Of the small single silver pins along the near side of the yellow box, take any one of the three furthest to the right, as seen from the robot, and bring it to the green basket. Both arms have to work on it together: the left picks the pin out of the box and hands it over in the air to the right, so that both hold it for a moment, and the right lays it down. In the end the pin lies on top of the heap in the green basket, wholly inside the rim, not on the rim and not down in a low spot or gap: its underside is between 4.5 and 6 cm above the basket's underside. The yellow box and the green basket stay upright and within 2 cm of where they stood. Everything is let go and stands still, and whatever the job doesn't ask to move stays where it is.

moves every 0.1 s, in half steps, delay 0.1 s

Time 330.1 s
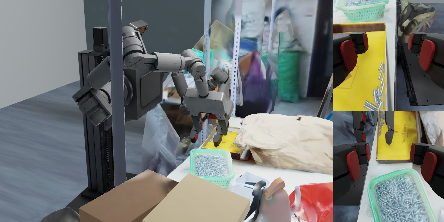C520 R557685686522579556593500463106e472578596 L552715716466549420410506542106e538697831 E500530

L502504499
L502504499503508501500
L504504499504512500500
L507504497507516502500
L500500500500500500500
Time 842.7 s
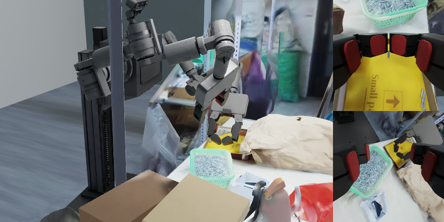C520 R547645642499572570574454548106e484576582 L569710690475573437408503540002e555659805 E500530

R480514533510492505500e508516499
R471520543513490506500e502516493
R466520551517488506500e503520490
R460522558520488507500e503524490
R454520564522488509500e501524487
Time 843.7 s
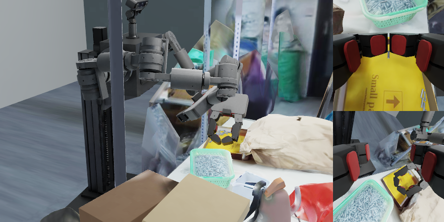C520 R526652671478537590575448540106e487590580 L569710690475573437408503540002e555659805 E500530

R466488562536506521500e506542493
R479486557536510521500e507544495
R493486550533514524500e506542498
R509490541531520525500e504542499
R523498532529524525500e503542497
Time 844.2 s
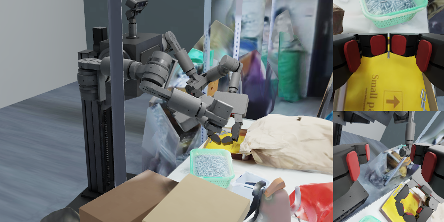C520 R522649685484504599588455516106e488600578 L569710690475573437408503540002e555659805 E500530

R536508521525526527500e502540499
R545520511519528527500e502538499
R552534502514532527500e499534498
R557546493512532525500e500534500
R556560485508532527500e501536502
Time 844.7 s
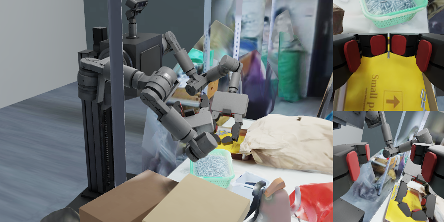C520 R534655688511487598596476486106e489610578 L569710690475573437408503540002e555659805 E500530

R554568480504530526500e499530503
R548574475500528523500e499528503
R543576471499526520500e499526503
R534574470496524518500e499522503
R526566473495520515500e499516503
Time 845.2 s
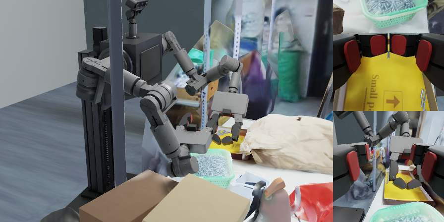C520 R545674681538491592592495462106e489617579 L569710690475573437408503540002e555659805 E500530

R521554475496516512500e499514503
R514542482497510510500e499512503
R507524491498506505500e500506500
R503508497e500502500
hold
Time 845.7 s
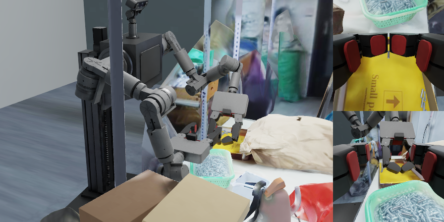C520 R548683678546496589589500454106e488620579 L569710690475573437408503540002e555659805 E500530

hold
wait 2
L498498501498500501500
L499496503494500502500
L498492505491502504500
L496492506491502504500
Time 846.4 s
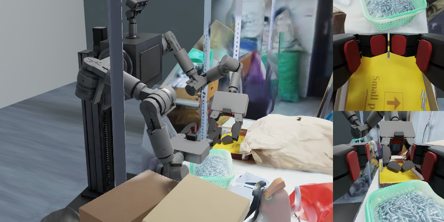C520 R549683678546496589589500454106e488620579 L569709690474571435409504540002e554659806 E500530

L494492507489502504500
L494490507487502505500
L495490508488502507500
L492488507488502507500
L492486507485502506500
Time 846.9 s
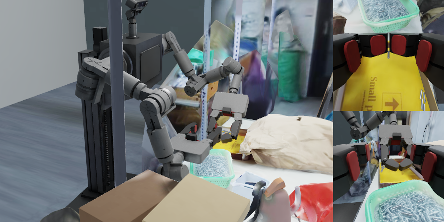C520 R548683678546496589589500454106e488620579 L568706692470563429409504542002e552662811 E500530

L492488507485502506500
L494488507486502508500
L494486507486504508500
L493484505487504505500
L493484505487502505500
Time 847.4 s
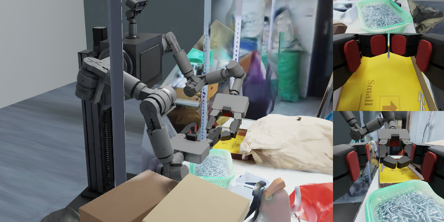C520 R548683678546497589589500454106e488620579 L566703693464551422410505544002e549664814 E500530

L493486505489502506500
L494488507489502506500
L495490504491500505500
L497488503493500503500
L497494503
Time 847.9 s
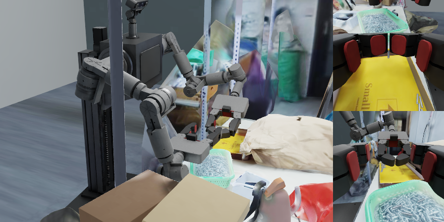C520 R549683678546497589589500454106e488620579 L565700694461542418411504545002e548665816 E500530

hold
hold
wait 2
L498490501
L496478501
L496472501
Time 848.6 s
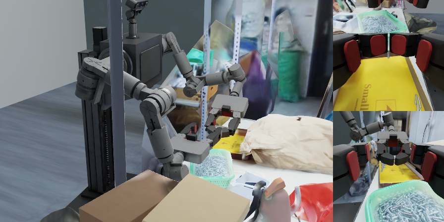C520 R549683678546497589589500454106e488620579 L564698695461542418411504545002e547665816 E500530

L497472503498502501500
L497478503
L498476501
L496472501
L496470501
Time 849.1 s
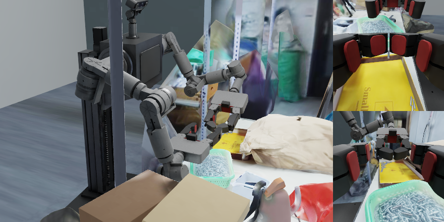C520 R549683678546497589589500454106e488620579 L563692695460541418411504545002e548664817 E500530

L496482501
L498482501
L497476503502502499500
L497472503
L499480503
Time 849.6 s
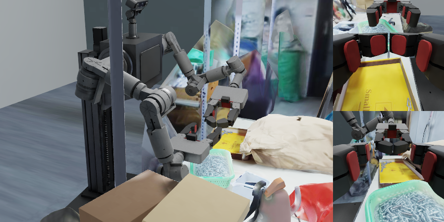C520 R549683678546497589589500454106e488620579 L562686696460541418411504546002e550663817 E500530

L498480501
L496474501
L496470501
L496480501
L496480501498502501500
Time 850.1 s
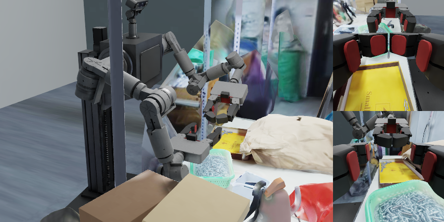C520 R548683678546497589589500454106e488620579 L561680696459542419411504546002e552662817 E500530

L497474503
L497470503
L498482501
L498482501
L496476501
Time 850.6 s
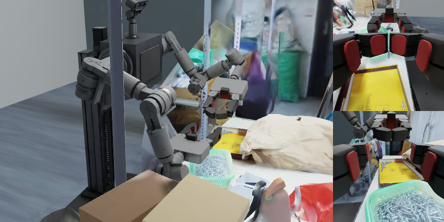C520 R548683678546497589589500454106e488620579 L561675697459541419412504547002e553660817 E500530

L496476501500502500500
L497478503
L497476503
L498486501
L500494500
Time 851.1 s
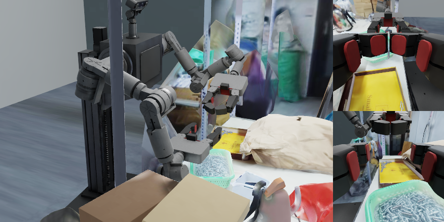C520 R548683678546497589589500454106e488620579 L560669697458541419412504548002e555658817 E502528

hold
hold
E572407
E572407
E530449
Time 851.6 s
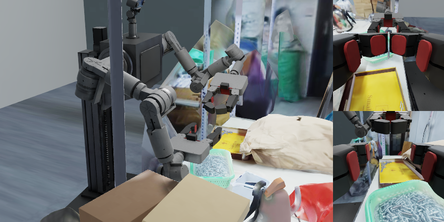C520 R549683678546497589589500454106e488620579 L560669697458541419412504548002e555658817 E510520

E502490
hold
hold
E443686
E443686
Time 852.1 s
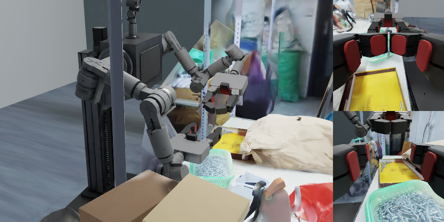C520 R549683678546497589589500454106e488620579 L560669697458541419412504548002e555658817 E512519

E475644
E498574
E500520
hold
hold
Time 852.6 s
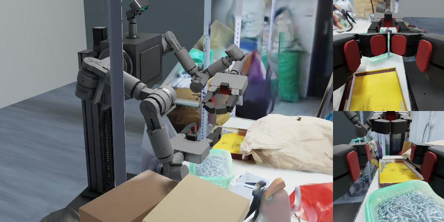C520 R549683678546497589589500454106e488620579 L560669697458541419412504548002e555658817 E503549

L499488498502500499500
L501476497
L501482497
L499482498502500499500
L500476500
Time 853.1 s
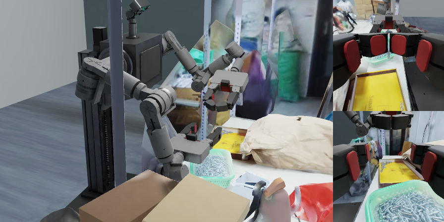C520 R549683678546497589589500454106e488620579 L560665697458542420412503548002e557655816 E503549

L502472499503500497500
L501472497
L501470497
L501472497502500499500
L501478497
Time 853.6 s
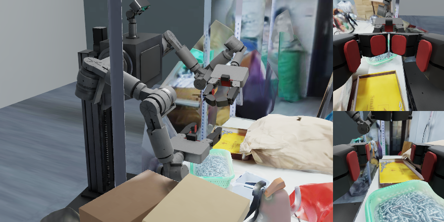C520 R549683678546497589589500454106e488620579 L561658696459544420412504547002e561651815 E503549

R501494502502500499500 L501478497501500497500
R504488505504500499500 L499474498503500497500
R504484507506500498500 L501470497
R504484507 L502472499
R504484507505500496500 L500472500502500499500
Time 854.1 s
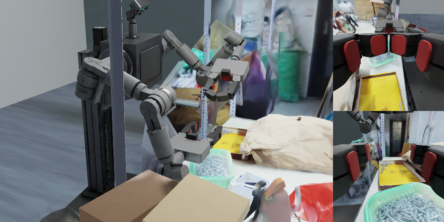C520 R549681679546494589589500454106e488620579 L561651696460546421412504547002e564646814 E503549

R505482509505500496500 L499472498
R505478509506500498500 L501470497504502499500
R505478509506500498500 L501470497
R502488506 L501480497
R502486506503500497500 L499482498501500497500
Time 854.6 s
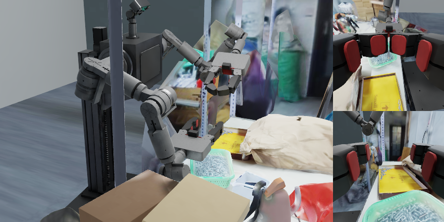C520 R550676680546489588589500454106e489622580 L561645696460548422412504548002e568640812 E503549

R507478508507500496500 L499476498
R507476510508500498500 L502472499
R506476511508500498500 L502470499502500499500
R504484505 L499482498
R504484507503500497500 L499482498
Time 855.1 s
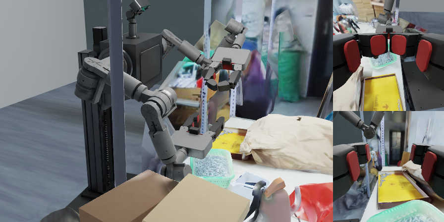C520 R552671683545483587589500454106e489623582 L562638695460549423412504548002e570634810 E503549

R506478511505500496500 L501478497502500499500
R506474511507500496500 L501474497503500497500
R507474510508500498500 L501474497
R504482507506500498500 L500482500
R505482509505500496500 L500484500502500499500
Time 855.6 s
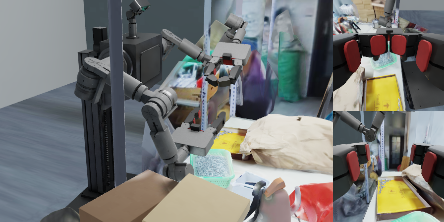C520 R553665685545477586589500454106e490625583 L562633695461551424412504548002e572628809 E503549

R506478511507500496500 L499480498
R506474511508500498500 L501476497
R506474511508498498500 L501476497502500499500
R507478508505500496500 L500482500
R505478509507500496500 L500484500
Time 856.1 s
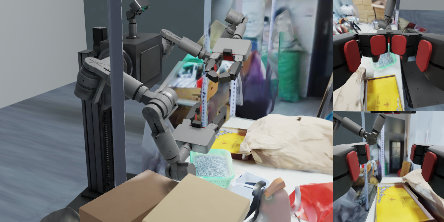C520 R555659687544471585589500454106e490627586 L562628694461552424412504548002e574623807 E503549

R506476511508500498500 L499484498502500499500e503484482
R506476511508500498500 L501482497e502482480
R507474510507500496500 L499480498501500497500
R505480509505500496500 L500484500
R505480509505500496500 L502486499
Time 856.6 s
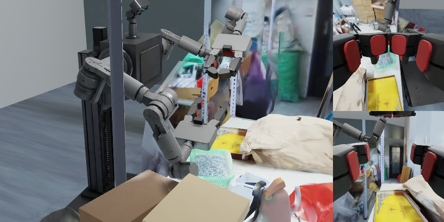C520 R557653690543464583589500454106e491629588 L562623694461554425412504548002e574619805 E503549

R507476510507500496500 L502486499
R508474512508500498500 L499486498502500499500
R506474511508500498500 L499486498
R504482507506500498500 L500490500
R504482507505500496500 L500496500
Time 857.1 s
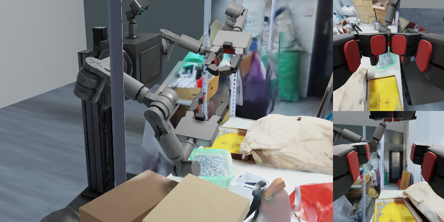C520 R558648692542458581589500454106e492631591 L562620694462554425412504548002e575616804 E503549

R505480509505500496500 Le498500486
R505478509508500498500 Le497502484
R505480509506498498500
R504482507506498498500
R501490504
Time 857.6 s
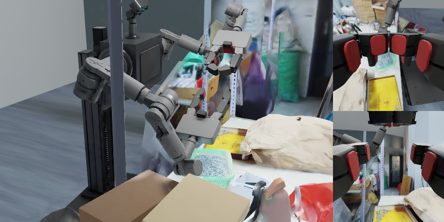C520 R560643694540453579589500455106e492632594 L562620694461555426412504548002e574616802 E503549

R501492504
R504488505501500497500
R504486507503500497500
R502488506
R501490504504500499500
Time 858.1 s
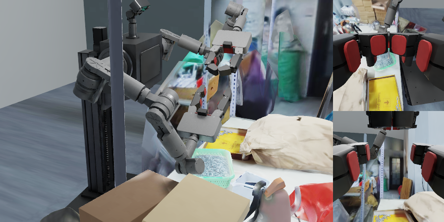C520 R560640696539451578589500454106e493633595 L562620694461555426412504548002e574616802 E503549

R503492503
R503490503504500499500
R501492504
R501496504 Le498500488
R501496502 Le498500486
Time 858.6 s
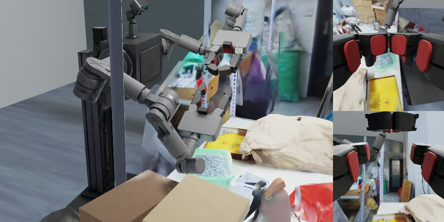C520 R561638696539449577589500454106e493634597 L562620694462555426412504548002e574616802 E503549

R501494502502500499500
R501494502
R501494502
R501494502502500499500
R501496502
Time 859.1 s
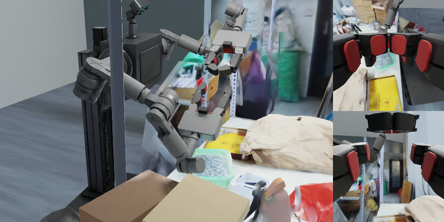C520 R561637697539448576589500454106e493634597 L562620694462555426412504548002e574616801 E503549

R501496504
R503496501
R503496501501500497500e495508497
R501494502e494510500
R499494504
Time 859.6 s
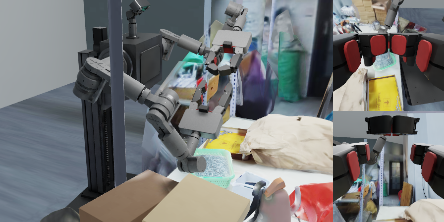C520 R561635697538446575589499454106e493635598 L562620694462555426412504548002e574616800 E503549

R501496502
R501496502502500499500
hold
hold
hold
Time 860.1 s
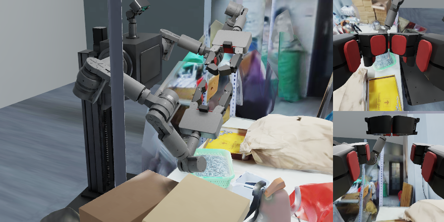C520 R561635698538446575589499454106e492635598 L562620694462555426412504548002e574616800 E503549

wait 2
R500500500500500500460
R500500500500500500460
R502498499500500500462
R500500500500500500460
R500500500500500500510
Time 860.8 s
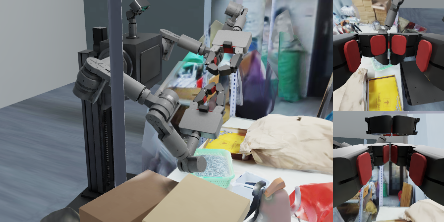C520 R561635698538446575589499454030e492635598 L562620694462555426412504548002e574616800 E503549

R500500500500500500487
R500500500500500500510
R500498500500500500510
hold
hold
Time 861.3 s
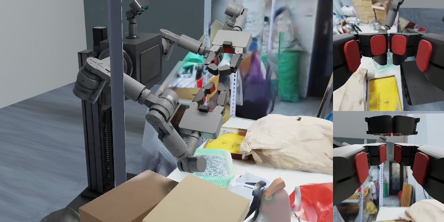C520 R561635698538446575589499454015e492635598 L562620694462555426412504548002e574616800 E503549

hold
R500500500500500500507
R500500500500500500510
R500500500500500500510
hold
